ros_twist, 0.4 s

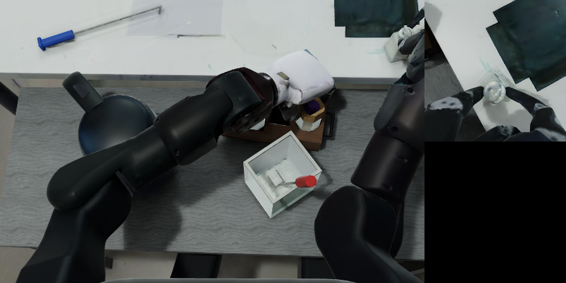R 596 -240 67, 20 30 -93, 88 -47 3, 22, tips 0 100 167, -3 145 180, -10 98 117, -31 99 119, -48 100 120. L 487 -88 8, -3 -1 -100, 54 -84 -1, 41, tips -8 106 159, -6 171 167, 8 110 110, 33 113 109, 41 115 111. Camera 148 -3 849, 31 9 -95, 5 -100 -8

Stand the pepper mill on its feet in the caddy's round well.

right_twist: {linear: {x: -0.005, y: -0.005, z: 0.075}, angular: {x: 0.03, y: -0.07, z: 0.19}}
right_gripper: {position: 0.000}
right_thumb: {thumb_x: 0.000, thumb_y: 0.000, thumb_z: 0.000}
right_index: {index_x: 0.000, index_y: 0.000, index_z: 0.000}
right_middle: {middle_x: 0.000, middle_y: 0.000, middle_z: 0.000}
right_ring: {ring_x: 0.000, ring_y: 0.000, ring_z: 0.000}
right_little: {little_x: 0.000, little_y: 0.000, little_z: 0.000}
left_twist: {linear: {x: -0.001, y: 0.004, z: 0.033}, angular: {x: 0.00, y: 0.00, z: 0.00}}
left_gripper: {position: 0.000}
left_thumb: {thumb_x: 0.000, thumb_y: 0.000, thumb_z: 0.000}
left_index: {index_x: 0.000, index_y: 0.000, index_z: 0.000}
left_middle: {middle_x: 0.000, middle_y: 0.000, middle_z: 0.000}
left_ring: {ring_x: 0.000, ring_y: 0.000, ring_z: 0.000}
left_little: {little_x: 0.000, little_y: 0.000, little_z: 0.000}
